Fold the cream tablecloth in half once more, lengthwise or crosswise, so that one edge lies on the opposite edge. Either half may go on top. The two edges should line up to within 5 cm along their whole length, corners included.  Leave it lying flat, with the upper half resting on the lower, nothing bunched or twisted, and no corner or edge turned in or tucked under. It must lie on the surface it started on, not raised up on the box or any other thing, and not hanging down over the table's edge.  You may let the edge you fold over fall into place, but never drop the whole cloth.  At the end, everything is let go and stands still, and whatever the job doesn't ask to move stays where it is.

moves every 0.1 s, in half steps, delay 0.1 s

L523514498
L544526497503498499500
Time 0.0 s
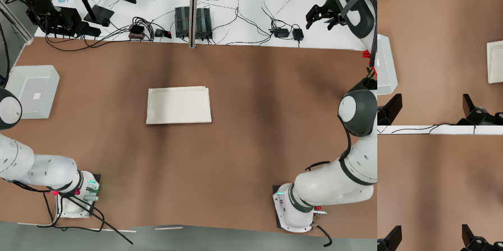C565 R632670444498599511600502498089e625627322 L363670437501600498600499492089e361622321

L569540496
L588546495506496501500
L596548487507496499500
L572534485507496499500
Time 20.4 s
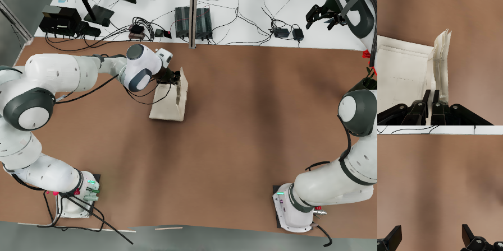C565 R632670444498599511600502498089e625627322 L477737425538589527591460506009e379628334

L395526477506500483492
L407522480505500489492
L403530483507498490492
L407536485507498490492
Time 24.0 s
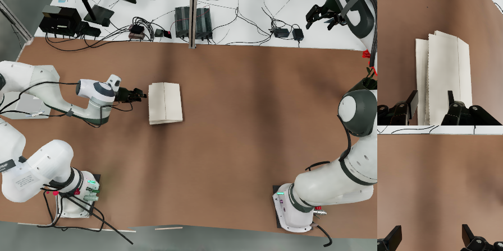C565 R632670444498599511600502498089e625627322 L433763420565571529573431506048e324652355

L436430499505500534508
L430418510510500538505
L433440509508498538500e691368327
L445444506505500534508
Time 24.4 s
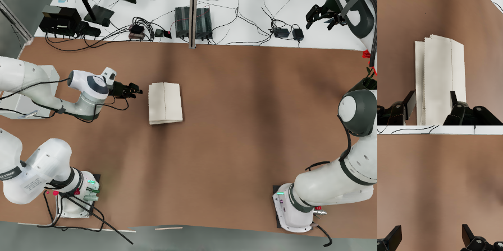C565 R632670444498599511600502498089e625627322 L428750420560575529577437505055e339631336

L446462500502498537508
L462454499498500530505
L472444502499500524500
L486442511501502512500
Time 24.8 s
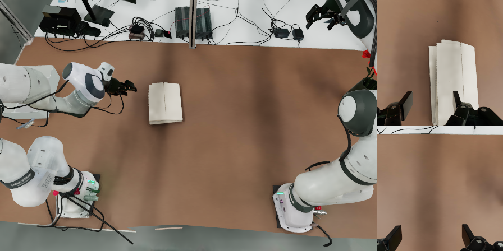C565 R632670444498599511600502498089e625627322 L421748418545584529587451506063e353622320

L499440520
L513440524508502493500
L523440525510504489500
L527438527513504488500
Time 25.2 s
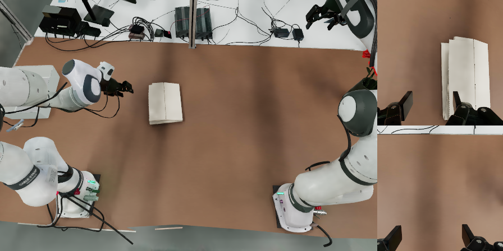C565 R632670444498599511600502498089e625627322 L416748416538589526590458509063e354621316

L528436530513504488500
L524438528512504490500
L517450524509504491500
L509470513505502494500
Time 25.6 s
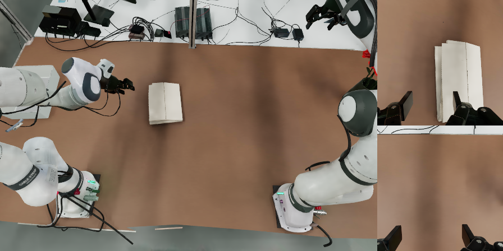C565 R632670444498599511600502498089e625627322 L420742419542586529589454506063e353621315

L502488505
L498502499
L497508496
L497510496
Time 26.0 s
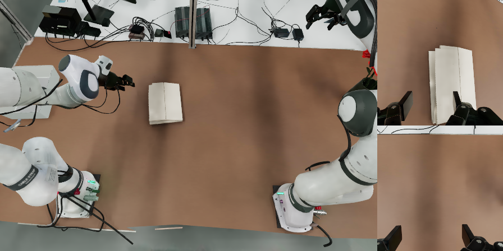C565 R632670444498599511600502498089e625627322 L420739420544585530588453505063e351621314

L497510496
L497510496
L497510496
L498508499
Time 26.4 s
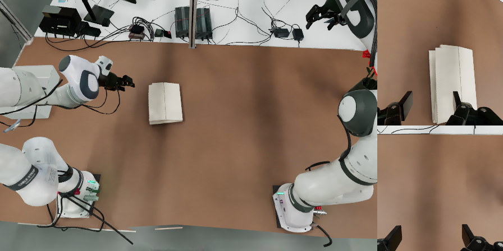C565 R632670444498599511600502498089e625627322 L420740420544585530588453505063e351621314

L499506502
hold
hold
L504500502
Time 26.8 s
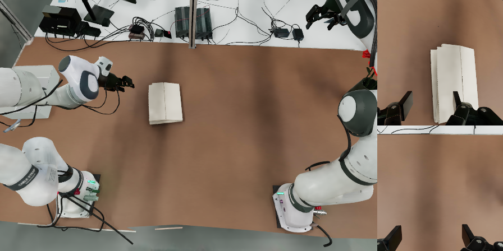C565 R632670444498599511600502498089e625627322 L419741419543585530588453505063e351621315

L504498502
L504498502
L503496504
L503496504
L502496505
L501498503
hold
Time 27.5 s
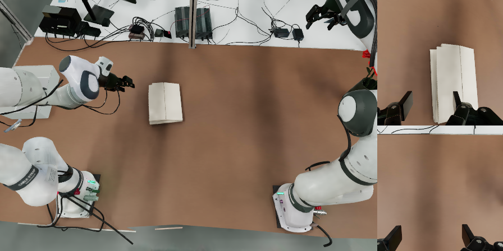C565 R632670444498599511600502498089e625627322 L420740420543585530588453505063e351621315

hold
hold
hold
hold
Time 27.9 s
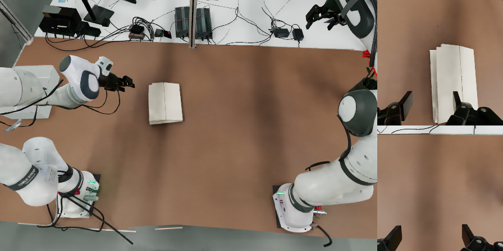C565 R632670444498599511600502498089e625627322 L420740420543585530588453505063e351621315

hold
hold
hold
hold
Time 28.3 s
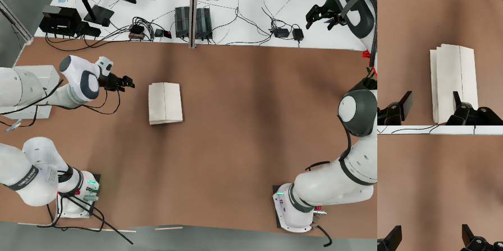C565 R632670444498599511600502498089e625627322 L420740420543585530588453505063e351621315

hold
hold
hold
hold
